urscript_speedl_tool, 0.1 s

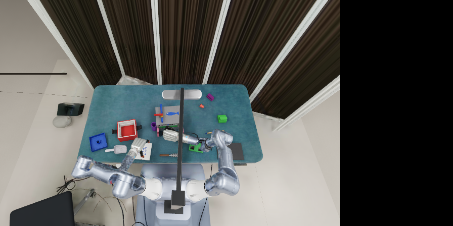R -7 1247 535, -5 82 57, -100 0 -9, 42, tips -23 94 112, -39 128 134, -34 78 77, -48 82 64, -65 81 58. L -174 1275 395, 35 93 -11, 28 1 96, 97, tips -3 71 138, 8 158 146, 13 81 72, 32 79 72, 49 80 66. Camera 1347, 0 88 48, 100 0 0

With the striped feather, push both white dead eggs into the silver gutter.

speedl(in_tool([0.000, 0.000, 0.000, 0.00, 0.00, 0.00]), a=5) # right
rq_move(158) # right
set_thumb([0.000, 0.000, 0.000]) # right
set_index([0.000, 0.000, 0.000]) # right
set_middle([0.000, 0.000, 0.000]) # right
set_ring([0.000, 0.000, 0.000]) # right
set_little([0.000, 0.000, 0.000]) # right
speedl(in_tool([-0.198, 0.044, 0.112, 0.05, -0.28, 0.13]), a=5) # left
rq_move(0) # left
set_thumb([0.000, 0.000, 0.000]) # left
set_index([0.000, 0.000, 0.000]) # left
set_middle([0.000, 0.000, 0.000]) # left
set_ring([0.000, 0.000, 0.000]) # left
set_little([0.000, 0.000, 0.000]) # left
